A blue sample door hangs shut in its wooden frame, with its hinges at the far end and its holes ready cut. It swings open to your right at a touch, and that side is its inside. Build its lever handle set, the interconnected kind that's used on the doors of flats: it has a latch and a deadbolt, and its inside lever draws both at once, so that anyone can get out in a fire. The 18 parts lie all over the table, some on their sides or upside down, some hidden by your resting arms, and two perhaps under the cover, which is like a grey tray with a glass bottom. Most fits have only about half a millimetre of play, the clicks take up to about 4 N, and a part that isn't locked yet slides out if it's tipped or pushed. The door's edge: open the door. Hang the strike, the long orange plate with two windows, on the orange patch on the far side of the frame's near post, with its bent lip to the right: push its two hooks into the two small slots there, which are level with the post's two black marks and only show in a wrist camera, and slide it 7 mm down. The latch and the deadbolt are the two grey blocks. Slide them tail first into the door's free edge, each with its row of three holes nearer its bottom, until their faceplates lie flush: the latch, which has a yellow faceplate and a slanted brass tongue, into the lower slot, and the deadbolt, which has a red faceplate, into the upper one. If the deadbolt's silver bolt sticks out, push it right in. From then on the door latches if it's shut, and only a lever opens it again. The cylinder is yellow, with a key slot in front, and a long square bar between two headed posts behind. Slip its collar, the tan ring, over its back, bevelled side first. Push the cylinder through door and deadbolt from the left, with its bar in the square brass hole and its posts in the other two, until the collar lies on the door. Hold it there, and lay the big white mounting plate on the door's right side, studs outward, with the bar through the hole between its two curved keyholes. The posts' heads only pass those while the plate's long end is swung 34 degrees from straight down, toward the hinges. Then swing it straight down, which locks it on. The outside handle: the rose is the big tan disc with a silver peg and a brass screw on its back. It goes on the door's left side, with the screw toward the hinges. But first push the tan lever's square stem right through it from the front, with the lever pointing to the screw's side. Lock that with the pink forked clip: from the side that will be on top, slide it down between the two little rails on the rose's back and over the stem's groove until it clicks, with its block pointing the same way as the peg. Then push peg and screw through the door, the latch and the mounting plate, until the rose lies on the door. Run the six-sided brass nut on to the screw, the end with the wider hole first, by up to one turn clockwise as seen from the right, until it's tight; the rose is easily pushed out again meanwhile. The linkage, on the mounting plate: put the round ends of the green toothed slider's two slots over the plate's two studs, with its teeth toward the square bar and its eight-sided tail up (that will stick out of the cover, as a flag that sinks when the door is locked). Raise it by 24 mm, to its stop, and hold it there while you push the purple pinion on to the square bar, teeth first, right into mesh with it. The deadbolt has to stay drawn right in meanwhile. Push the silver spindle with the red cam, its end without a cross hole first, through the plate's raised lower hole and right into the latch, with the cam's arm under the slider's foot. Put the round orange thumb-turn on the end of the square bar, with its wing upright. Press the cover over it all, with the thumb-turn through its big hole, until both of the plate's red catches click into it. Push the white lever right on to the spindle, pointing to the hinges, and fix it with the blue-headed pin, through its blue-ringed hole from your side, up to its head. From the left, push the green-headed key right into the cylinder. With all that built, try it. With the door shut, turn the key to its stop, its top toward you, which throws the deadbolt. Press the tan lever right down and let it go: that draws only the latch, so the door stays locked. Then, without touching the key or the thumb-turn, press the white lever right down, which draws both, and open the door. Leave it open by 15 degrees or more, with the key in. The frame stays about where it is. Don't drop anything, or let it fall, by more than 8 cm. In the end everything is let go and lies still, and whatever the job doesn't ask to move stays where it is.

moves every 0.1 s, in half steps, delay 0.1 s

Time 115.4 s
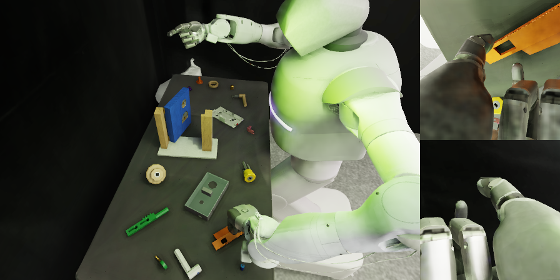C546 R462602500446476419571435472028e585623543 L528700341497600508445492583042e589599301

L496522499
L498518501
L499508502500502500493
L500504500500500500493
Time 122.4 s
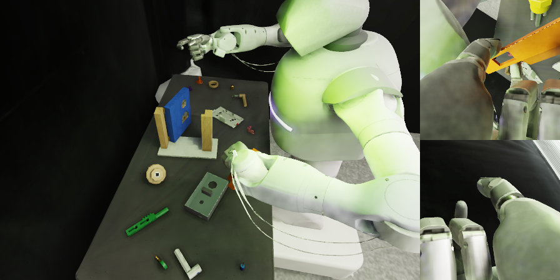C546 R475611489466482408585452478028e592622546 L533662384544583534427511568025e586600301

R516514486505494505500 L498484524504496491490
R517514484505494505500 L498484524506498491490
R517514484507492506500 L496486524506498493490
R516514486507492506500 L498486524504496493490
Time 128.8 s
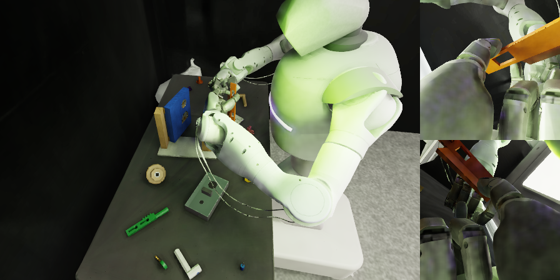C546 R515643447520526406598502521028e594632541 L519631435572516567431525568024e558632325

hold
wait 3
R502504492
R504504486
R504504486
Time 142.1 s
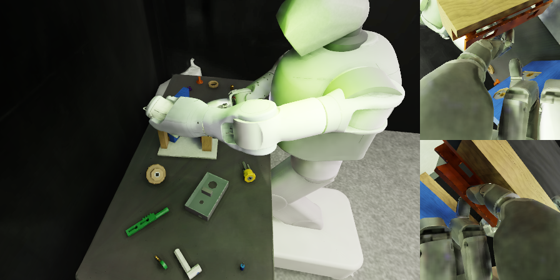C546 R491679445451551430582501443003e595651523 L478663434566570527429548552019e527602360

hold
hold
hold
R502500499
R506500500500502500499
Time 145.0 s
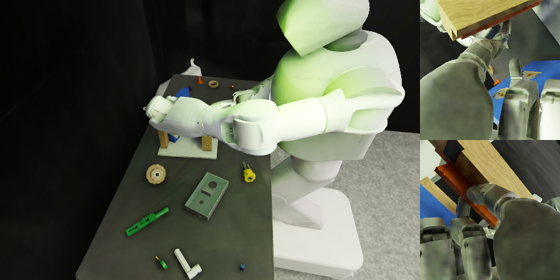C546 R496680444450552431582501442003e602654520 L478663434566570527429548552019e527602360

Re506504493
Re506504493
hold
hold
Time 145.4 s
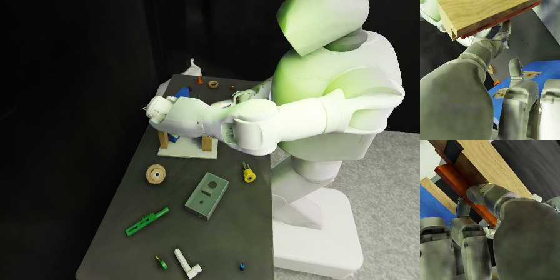C546 R496680444450552430581501442003e602654520 L478663434566570527429548552019e527602360

hold
R501502498501500498516
R500502500501500498516
R502502501500500500510
hold
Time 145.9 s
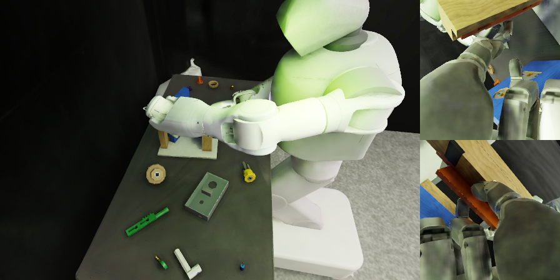C546 R496681444451552431582500442014e602654520 L478663434566570527429548552019e527602360

hold
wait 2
R504492507
R510486515
R509492515
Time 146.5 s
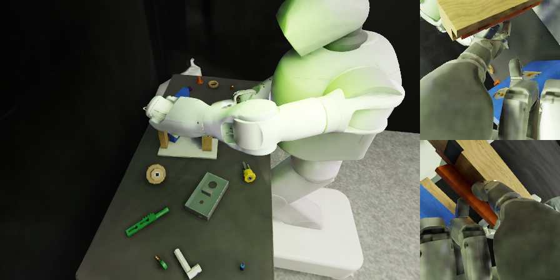C546 R496680444450552431582501442014e603654520 L478663434566570527429548552019e527602360

R509492515
R512486518
R515486521
R511492513
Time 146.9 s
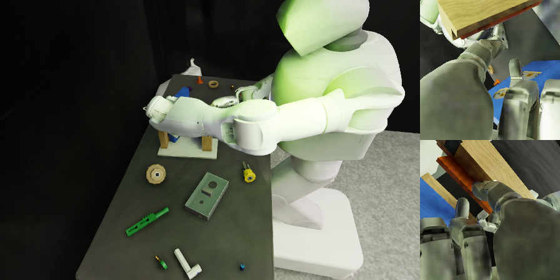C546 R499677448450552431582501442014e605651524 L478663434566570527429548552019e527602360

R509492513e517496505
R512486518e521492508
R509492513
R503498505
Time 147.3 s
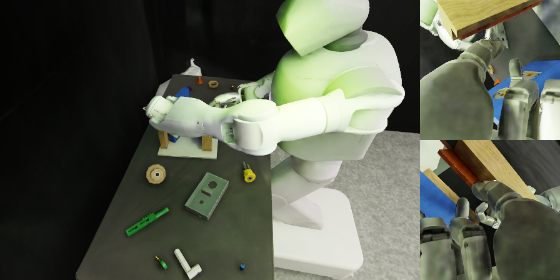C546 R501675451450552431581501442014e608649526 L478663434566570527429548552019e527602360

hold
hold
hold
R506494508501500498540 L500488500499502504538
R511488513500500500540 L500476500496502507538
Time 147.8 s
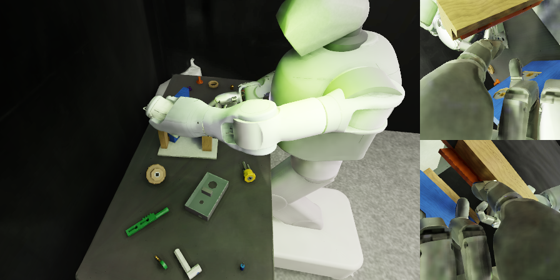C546 R502675452450552431582501442024e609648527 L478662434566570527429547552028e527602360

R512488518502500501525 L499472498496502509520
R510488515502500501508 L499474498498502508500
R506490508504498501500 L499474498497502510500
R503490503508496502500 L499474498497502510500
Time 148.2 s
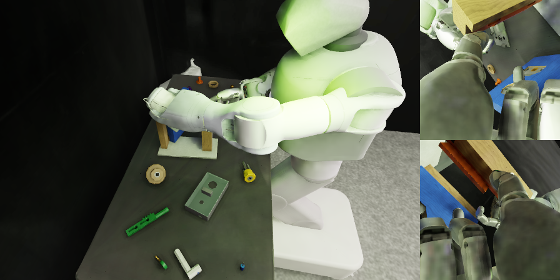C546 R504672455450553431582501442057e611645530 L478658434563574525427545552056e527598358

R502490501510496503500 L499472498497502510500
R500488500507496504500e502500499 L499472498497502510500e502466492
R500488500507496504500e505502497 L499472498497502510500e504462493
R500490500508496502500 L499472498497502510500
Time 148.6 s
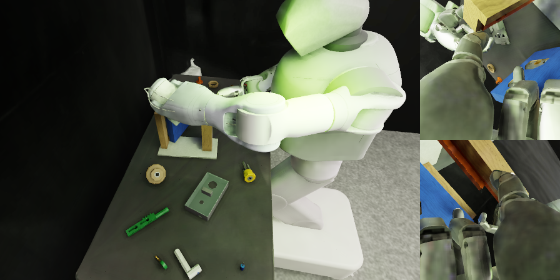C546 R504670455451556433583507445058e611644531 L478651434557579522425540553056e528592355

R500494500506498502500 L499480498498500506500
R500492500507498504500 L499480498498502508500
R500488500509496504500 L498476499496502509500
R500488500510496503500 L498472499496502509500
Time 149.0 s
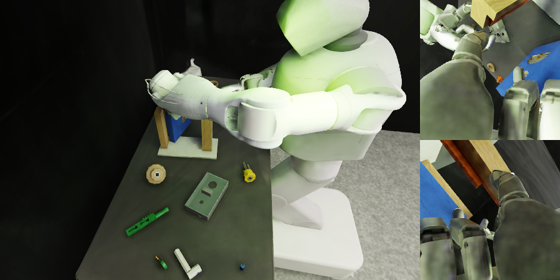C546 R504668455452558435584511448058e610643532 L478646434553583520423536553056e529588353

R500488500510496503500e503502497 L501472498497502510500
R500488500509496504500e505504495 L499472498497502510500
R502488499509496504500 L496472499497502512500e506468500
R502490499508496502500 L498476499497502510500e506468500
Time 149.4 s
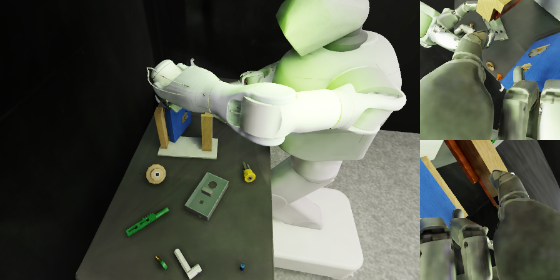C546 R505666455452562437586517451058e610643532 L478640434547587517422532554056e530584352

R500486500512496503500 L497474503495504511500
R500482500515494506500 L497474505494506515500
R501480498517492507500e500500500 L496474507493506517500
R502482499515494506500e503504497 L494476507493504517500
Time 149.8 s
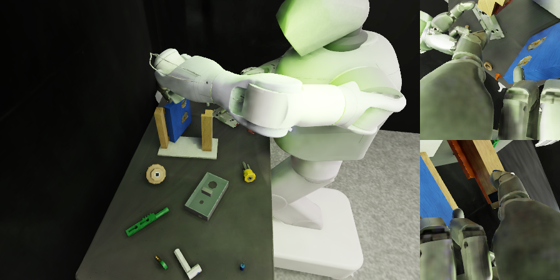C546 R505663455453566441587524457058e609641534 L477635435539591513421526555056e531578352

R502478499517492507500 L492482514492504521500
R501476498523488508500 L488488522491506525500
R500478500521490508500 L490492520492506521500
R501482498517492507500e498502499 L491500518492506516500
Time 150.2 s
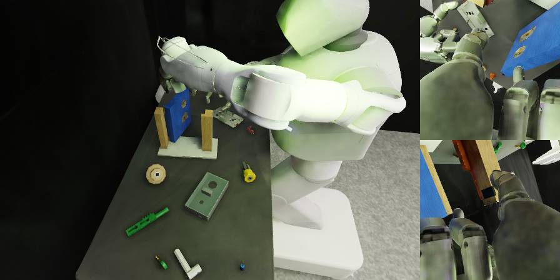C546 R505658454453571448588533467058e608640535 L475631438525597507420517557056e531574354

R501484498517492507500e499506496 L487508519491506518500
R501484496517490507500 L486510523491506518500
R501486498513492506500 L491508518494504513500
R501490498512494503500 L492510516495504511500
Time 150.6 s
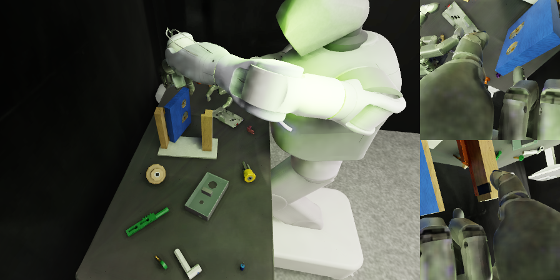C546 R506655454453575454588541477058e606640535 L473632442513599500420510560056e531573359

R501490498512494503500e497504497 L489516518493504513500
R501488498513494506500e497504497 L490518520492504514500
R501490496513492506500 L490518520494504513500
R501490498511492505500 L491516518495504511500
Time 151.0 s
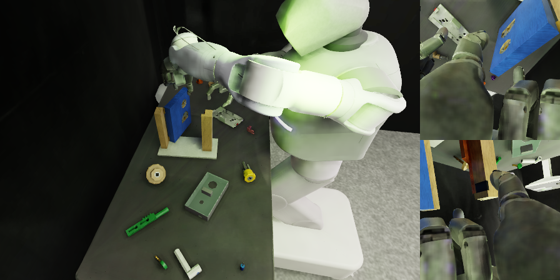C546 R506653454453578458588544484058e605640535 L471635446504600496421506561056e530573362

R501492498509494504500 L489516518493504511500
R501492498512494503500 L489518518493504513500
R501492496512494503500 L490520520494504513500
R499492496511492505500 L490518520495504511500
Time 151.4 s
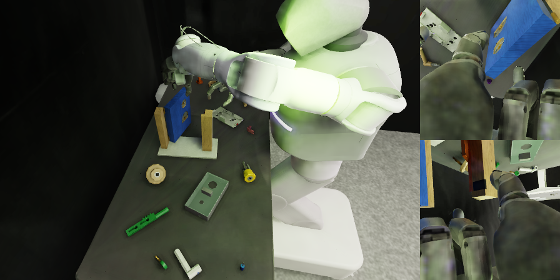C546 R506651453453580462587548493058e603638537 L469639450494599491423501564056e529574368

R499492498511492505500 L491518518493504511500
R500494500507496504500 L493514513496502509500
R501494498510496503500 L493514513496502509500
R501494496512492503500 L490516516495504511500
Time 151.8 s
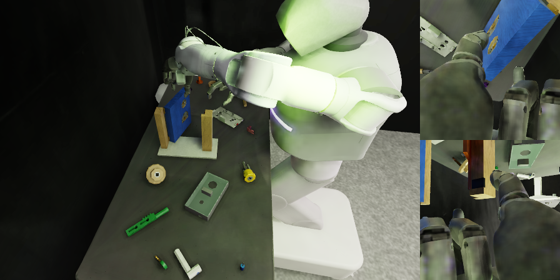C546 R506650452452581466586551500058e600636538 L467642454487598488424498565056e529575372

R501490496513492506500 L490518520495504511500
R501492496513492506500e472468519 L490520520493504511500
R501492498511494505500e474464520 L494516515496504509500
R499492498515490506500 L492514514496504509500
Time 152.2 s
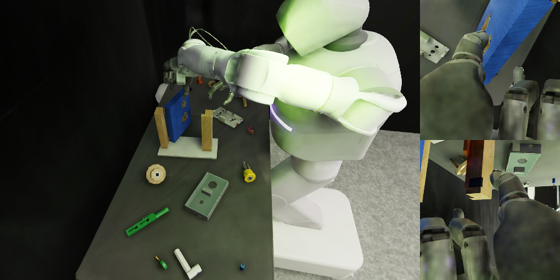C546 R506649451452582470584553511058e596632541 L465645458479596484427495568056e528577377

R499494498510494503500 L494510509496502507500
L499504504e496514499
Re495488505 Le496512493
Re495488505
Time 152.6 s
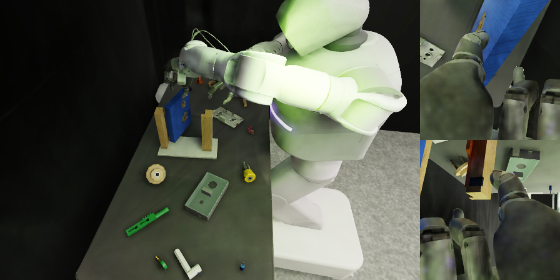C546 R506648451452583472583553516058e594630542 L464647459475595483428493569056e528579378

hold
hold
hold
R499496496505496505500
R498492493510490509500
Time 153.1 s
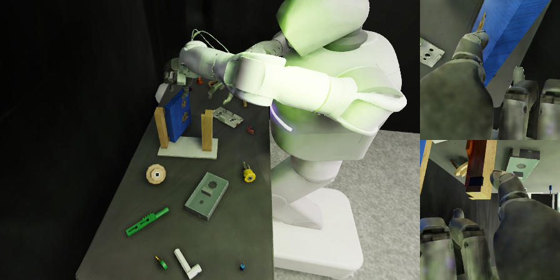C546 R506648451452583472583553516058e593628543 L464647459475595483428493569056e528579378

R497486489517486513500
R495484486521484516500
R494484484523482516500e468480504
R494484484525482517500e464474505
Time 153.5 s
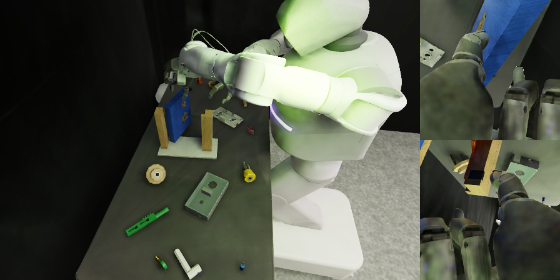C546 R505645449447581477576558530058e590628542 L464647459475595483428493569056e528579378

R493486486526480517500
R496492484526480517500
R498496485527480515500
R498498485527480513500e450432509
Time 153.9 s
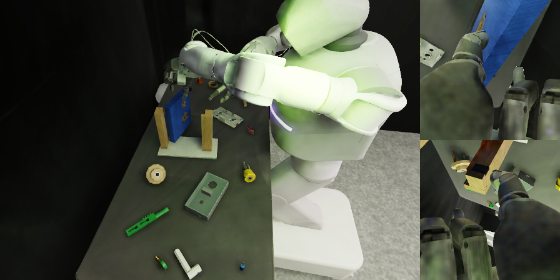C546 R505643445439578485561558554058e582622543 L464647459475595483428493569056e528579378

R495496488529482516500
R495496488529482516500
R497500487529480514500
R497500487527480513500
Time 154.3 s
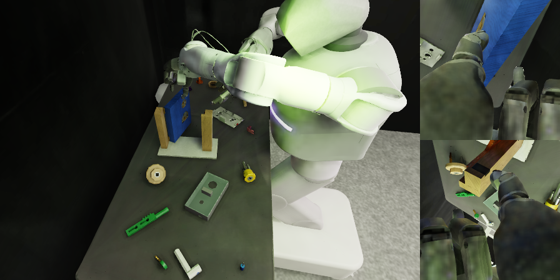C546 R504644442433574492546550574058e572607543 L464647459475595483428493569056e528579378

R499504487527480513500
R499506487530480512500
R499508487528480510500
R501510488525482509500
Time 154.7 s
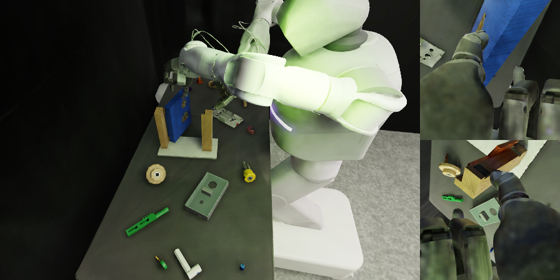C546 R504645440429570496532538587058e564592540 L464647459475595483428493569056e528579378

R502506492517488507500
R502506494515490506500e482452475
R502510494515490504500e481452472
R502510494514490504500
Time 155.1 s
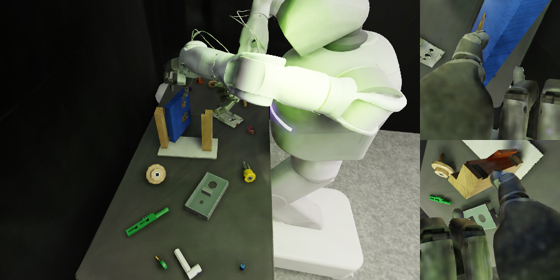C546 R505647438426567499521524595058e558580534 L464647459475595483428493569056e528579378

R502510494512490503500
R501506496510494503500e488464474
R501506496510494503500e489458470
R501506496510492503500
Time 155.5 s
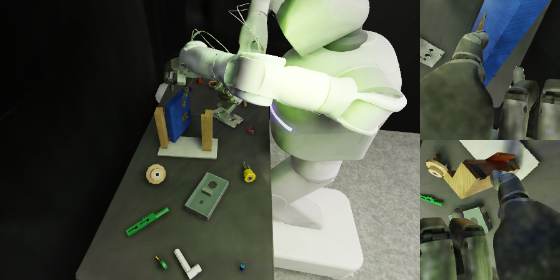C546 R505649437424565500515517597058e555573529 L464647459475595483428493569056e528579378

R501506496508494502500
R503506497508494502500e492464469
R502506499508494502500e492454461
R497504497506496502500
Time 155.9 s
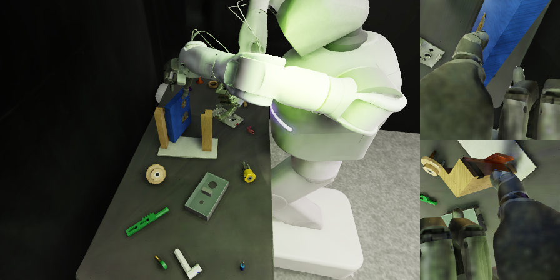C546 R506651437424564500510511599058e553567524 L464647459475595483428493569056e528579378

R494506498
R496506499e495472472
R496506499502498501500e495464464
R494504498
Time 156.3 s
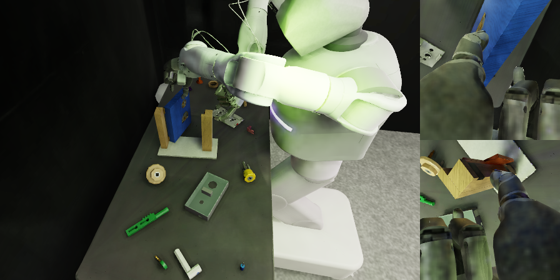C546 R505652436424565501509510599058e552563519 L464647459475595483428493569056e528579378

R496506501
R496506501502498501500e497474466
R496502499e499464458
hold
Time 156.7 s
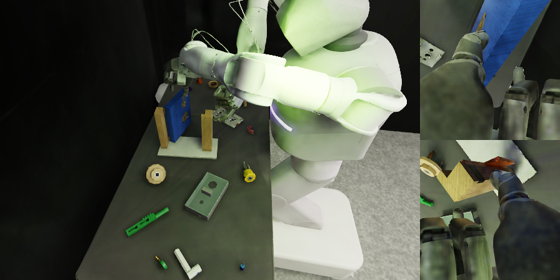C546 R504653436423564501508509599058e551558514 L464647459475595483428493569056e528579378

hold
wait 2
L499502502
L498504506499500502500
L497504505499500504500
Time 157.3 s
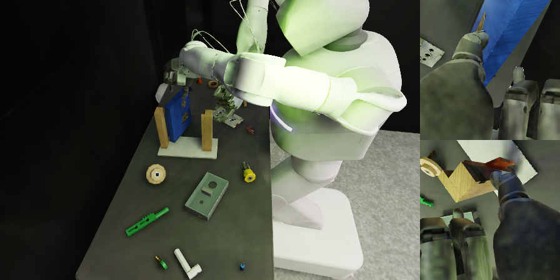C546 R504653436423564501507508599058e551556511 L464647459475595483428493569056e528579378

L497504505498500506500
L497504505
L498504508499500504500e496516501
L498502506e496518499
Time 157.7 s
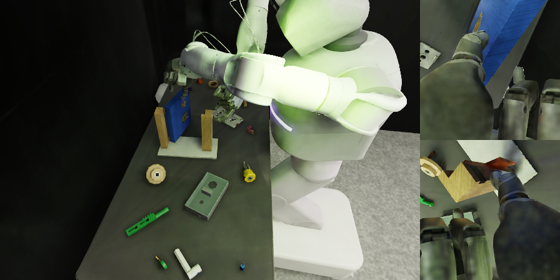C546 R504653436423564501507508599058e551556511 L463648460472594482428492569056e528580379

hold
hold
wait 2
R496504499
R492508500
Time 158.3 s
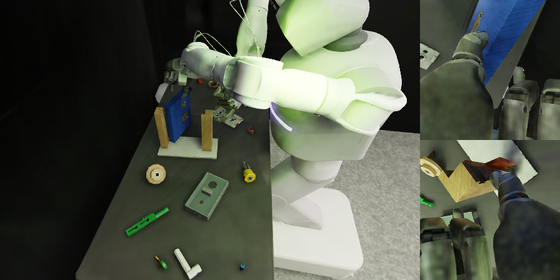C546 R503653436423564501508508599058e551556511 L463648461471594481428491569056e527582379

R490510499e493488473
R490508499e494484467
R492506500
R494506500499502502500
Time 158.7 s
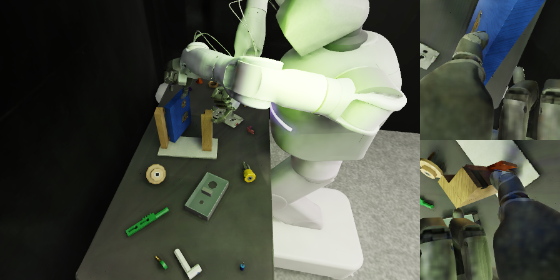C546 R501654436423564501508508599058e550555507 L463648461471594481428491569056e527582379

R496504499
R496504501e499490479
R494504500e498488477
R494504498
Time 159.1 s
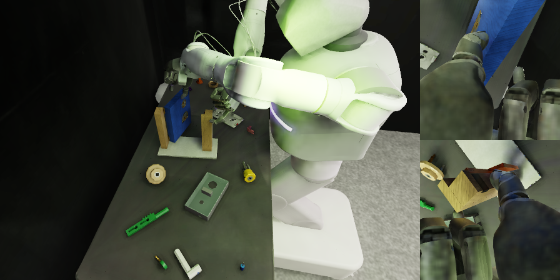C546 R500655436423563501508509599058e549554505 L463648461471594481428491569056e527582379

R494504500
R494506500
R496506499
R496506499e498496485
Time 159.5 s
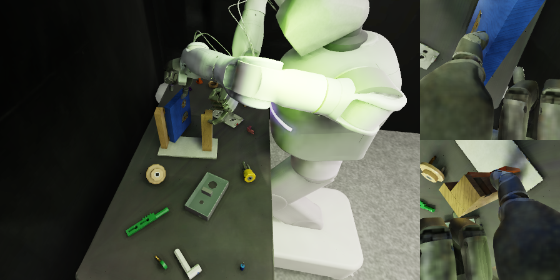C546 R499656436422563501509509599058e549554503 L463648461471594481428491569056e527582379

R494504500e498494483
R494504500
R494504498
R498504499
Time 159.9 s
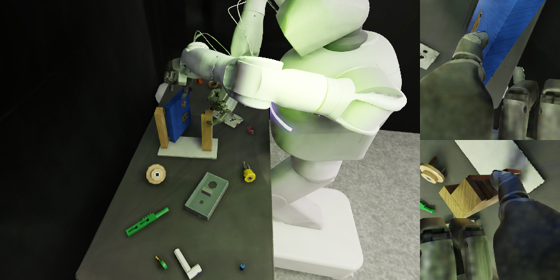C546 R497657436422563501508509599058e548554501 L463648461471594481428491569056e527582379

R500502500498500499460
R500500500498500499460
R500500500500500500462
R500500500500500500462
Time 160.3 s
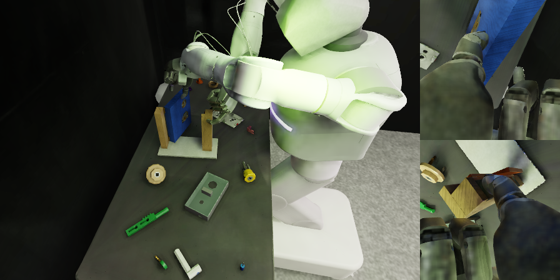C546 R497657436423563501508509599041e548554501 L463648461471594481428491569056e527582379

R500500500500500500462
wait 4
L498512499
L498524499
L500526500500502500500
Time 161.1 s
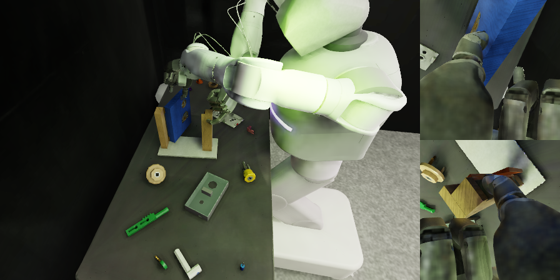C546 R497657436423563501508509599041e548554501 L463650461471594481428491569056e527583379

L499526502
L499528502
L502526501500502500500
L502512501500502500482e497518495
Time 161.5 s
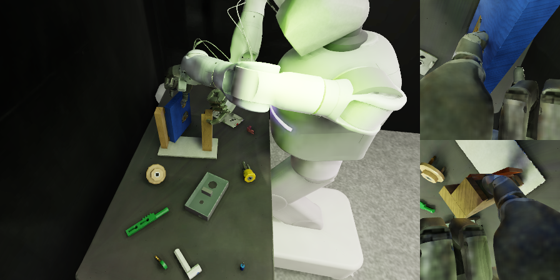C546 R497657436423563501508509599041e548554501 L462656461471594482428491569056e527586380

L499502502500502500482e497514495
L500502500501500498492
hold
hold
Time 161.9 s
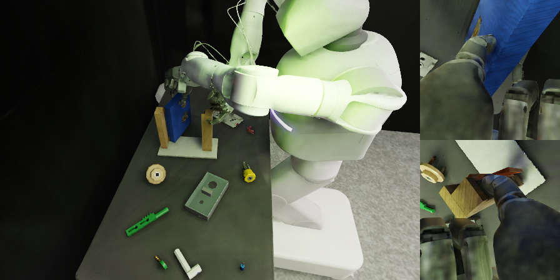C546 R497657436423563501508509599041e548554501 L462656461471594482429491570039e527588379

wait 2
L508500494500506500500
L516500488500514500500
L515498481499518502500
L516498479500518500500
